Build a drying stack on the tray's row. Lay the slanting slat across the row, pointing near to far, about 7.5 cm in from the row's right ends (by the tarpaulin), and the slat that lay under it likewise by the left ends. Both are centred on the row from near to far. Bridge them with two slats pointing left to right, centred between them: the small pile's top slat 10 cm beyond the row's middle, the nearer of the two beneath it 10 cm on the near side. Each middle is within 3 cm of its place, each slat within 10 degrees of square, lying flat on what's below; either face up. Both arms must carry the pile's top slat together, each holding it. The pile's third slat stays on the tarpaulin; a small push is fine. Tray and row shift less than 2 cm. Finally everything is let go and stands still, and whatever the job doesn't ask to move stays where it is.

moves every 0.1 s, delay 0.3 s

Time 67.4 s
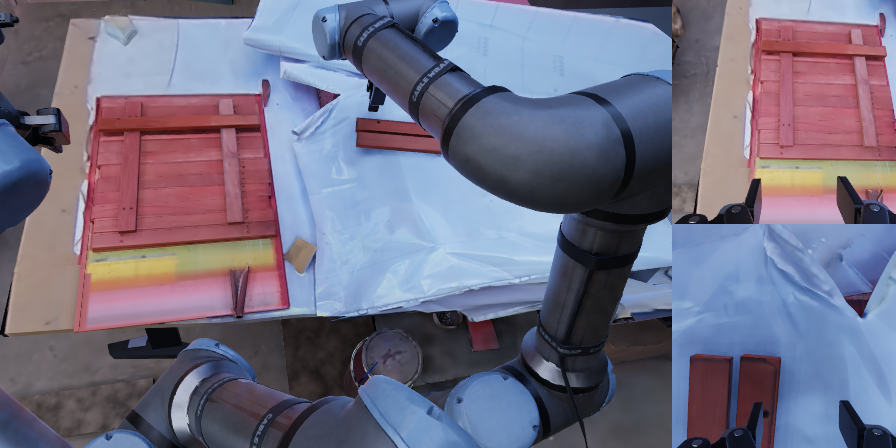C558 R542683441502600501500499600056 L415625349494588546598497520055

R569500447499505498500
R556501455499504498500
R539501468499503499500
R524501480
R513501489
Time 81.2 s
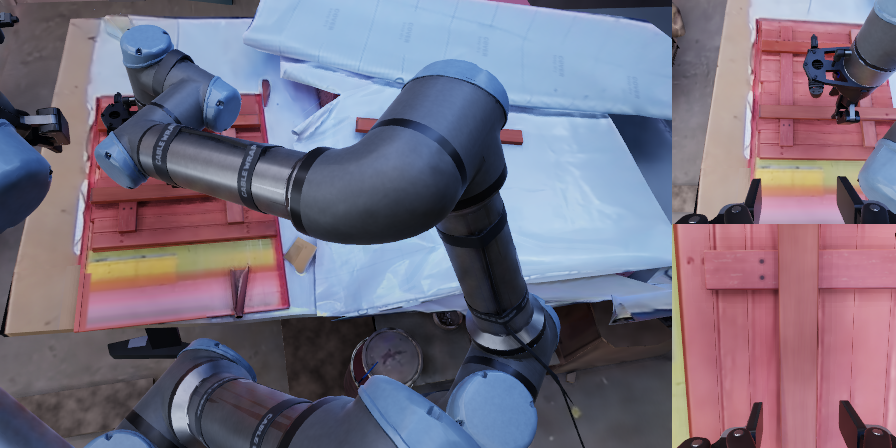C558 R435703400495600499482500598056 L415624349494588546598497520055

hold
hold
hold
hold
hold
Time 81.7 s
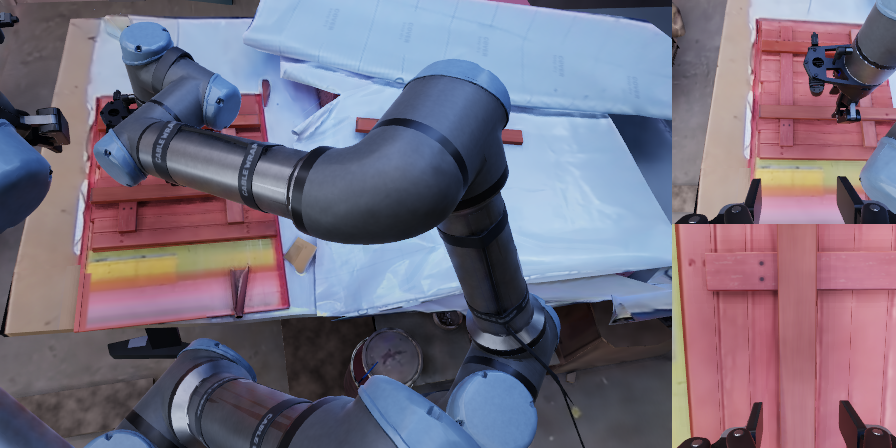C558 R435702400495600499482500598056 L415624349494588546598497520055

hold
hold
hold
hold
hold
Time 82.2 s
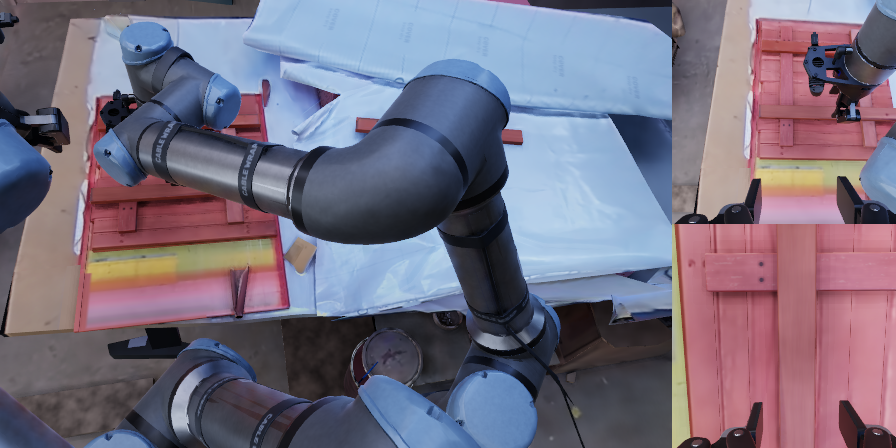C558 R435702400495600499482500598056 L415624349494588546598497520055

hold
hold
hold
hold
hold
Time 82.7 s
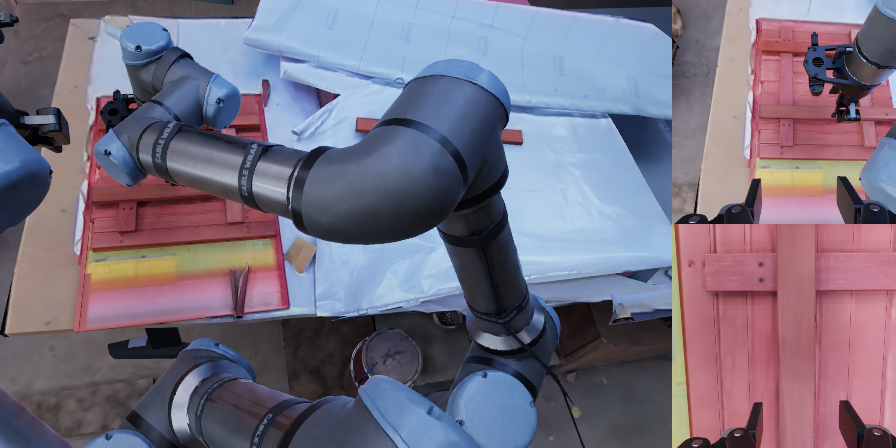C558 R435702400495600500482500598056 L415624349494588546598497520055

done
